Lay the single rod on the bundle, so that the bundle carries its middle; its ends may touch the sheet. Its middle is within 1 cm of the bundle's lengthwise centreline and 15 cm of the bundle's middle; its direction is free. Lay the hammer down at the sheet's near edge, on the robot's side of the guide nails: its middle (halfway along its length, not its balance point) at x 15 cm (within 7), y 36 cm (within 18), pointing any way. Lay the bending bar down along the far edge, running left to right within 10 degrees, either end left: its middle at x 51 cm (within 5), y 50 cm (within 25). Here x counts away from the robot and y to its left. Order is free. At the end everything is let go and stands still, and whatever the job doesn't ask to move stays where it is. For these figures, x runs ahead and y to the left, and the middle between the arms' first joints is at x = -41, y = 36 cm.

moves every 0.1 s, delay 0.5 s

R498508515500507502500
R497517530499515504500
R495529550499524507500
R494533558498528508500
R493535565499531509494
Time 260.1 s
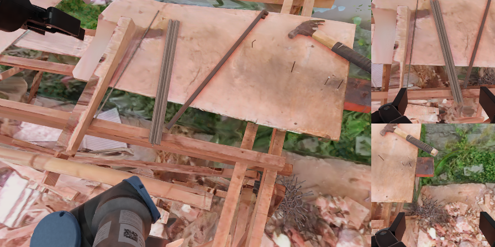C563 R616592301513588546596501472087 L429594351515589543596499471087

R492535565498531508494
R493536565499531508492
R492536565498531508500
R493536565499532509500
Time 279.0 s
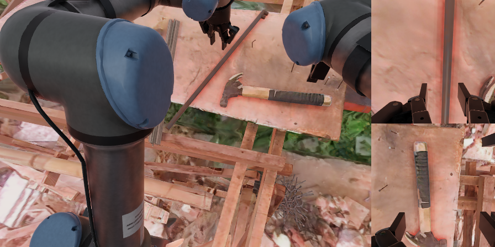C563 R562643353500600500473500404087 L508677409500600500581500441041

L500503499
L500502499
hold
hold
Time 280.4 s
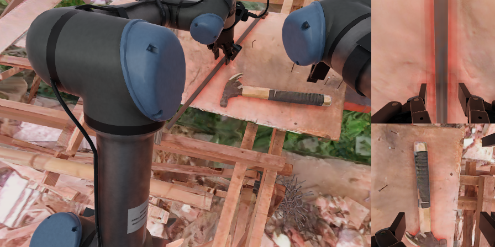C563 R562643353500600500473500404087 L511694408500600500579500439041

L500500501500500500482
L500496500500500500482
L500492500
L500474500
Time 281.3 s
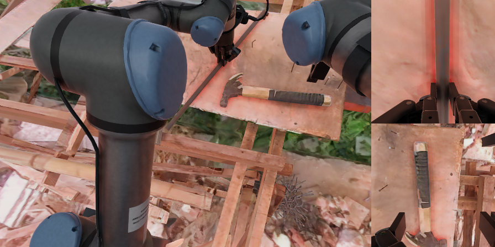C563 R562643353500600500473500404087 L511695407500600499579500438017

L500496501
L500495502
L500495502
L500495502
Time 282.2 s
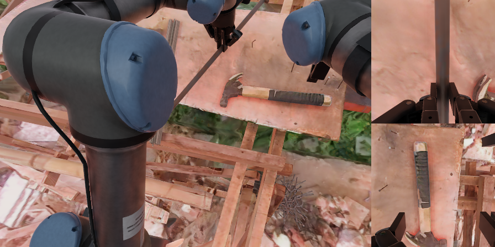C563 R562643353500600500473500404087 L511677407500600499579500438017

hold
L504501514501508500490
L509501528502516501490
L513503542503524501490
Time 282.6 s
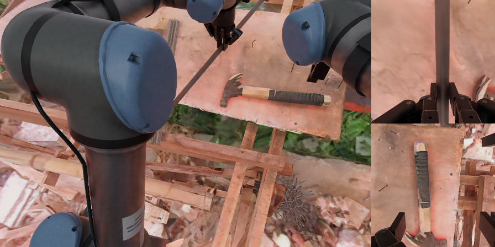C563 R562643353500600500473500404087 L511676407500600500579500438017

L513505543502526501490
L514506545502528501490
L513505545503528501490
L513506545503527502490
L514505545503527501490
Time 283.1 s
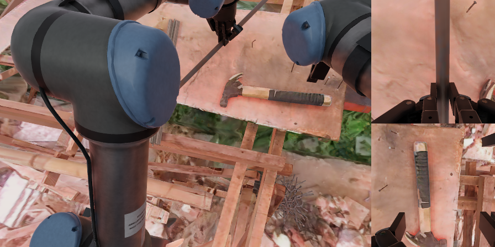C563 R562643353500600500473500404087 L512675414500600502571502429017

L514505546503527501490
L514505545503528501490
L514506545503527502490
L514506545503527502490
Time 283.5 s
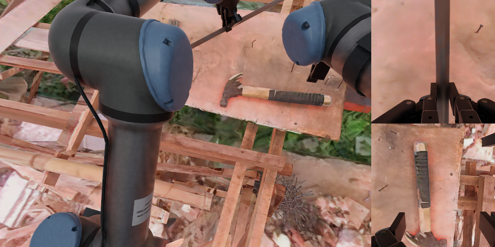C563 R562643353500600500473500404087 L517676431500600506542505410017

L513514543503526501490
L512521540502525501490
L508533525501516501490
L504538512500507500490
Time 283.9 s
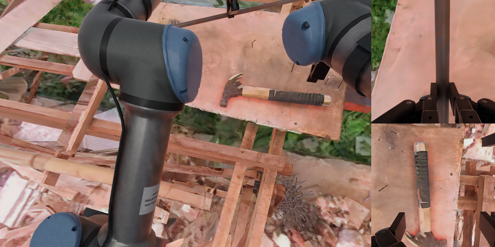C563 R562643353500600500473500404087 L521676447501599510509510401017

L500537500
L500530500
L500522500
L500518500
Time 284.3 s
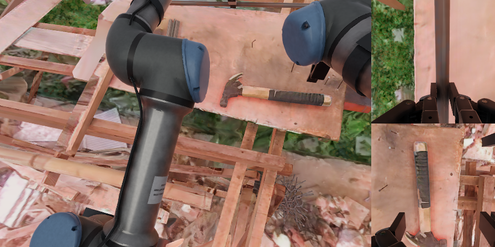C563 R562643353500600500473500404087 L525681463503599513477514404017

L500513499
L500510499
L500507499
L500503500
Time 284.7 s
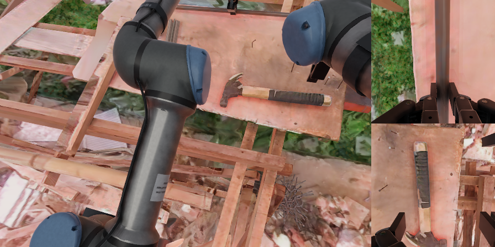C563 R562643353500600500473500404087 L526691465504599513474514404017

L500503500
L500504499
hold
L500504499
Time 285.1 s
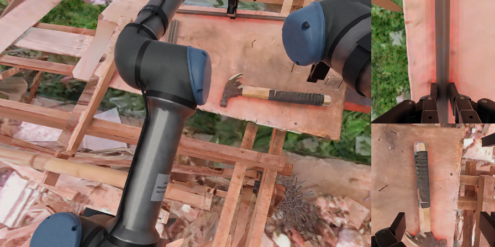C563 R562643353500600500473500404087 L526695464504599513474513404017

L500503500
L500502500
hold
hold
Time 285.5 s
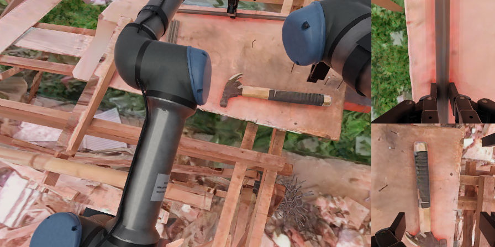C563 R562643353500600500473500404087 L526695465504599513474514404017

hold
L500500500500500500522
L500500500500500500522
L500486500500500500522
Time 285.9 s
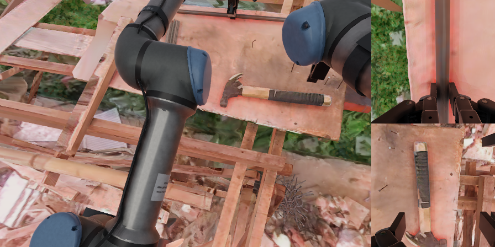C563 R562643353500600500473500404087 L526696465504599513474513404017

L500473500500500500514
L498454497500500500507
L497443494500500500505
L490442485500500500521
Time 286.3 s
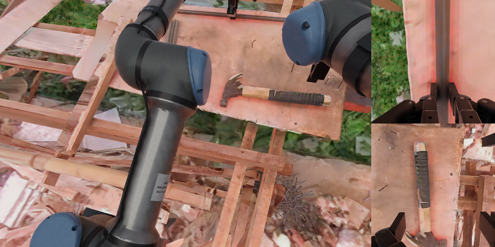C563 R562643353500600500473500404087 L526696465504599513474513404021

L485447478500500500516
L481458472501500500532
L481464472501500500522
L483474474500500500527
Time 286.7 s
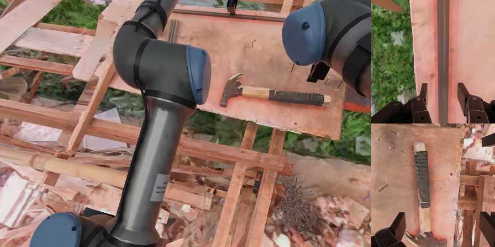C563 R562643353500600500473500404087 L525685464504599513474513404041

L485476478500500500517
L492487487500500500512
L496494494
hold
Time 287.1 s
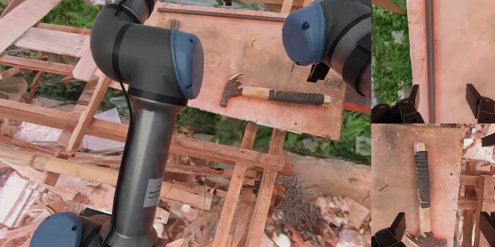C563 R562643353500600500473500404087 L521668456504599513474514404065

hold
hold
hold
hold
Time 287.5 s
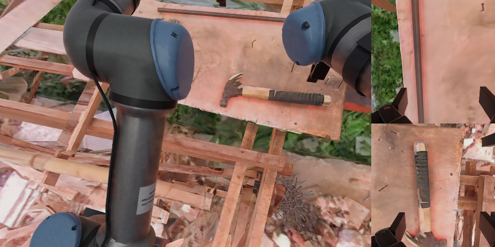C563 R562643353500600500473500404087 L516661449504599513474514404087

hold
hold
hold
hold
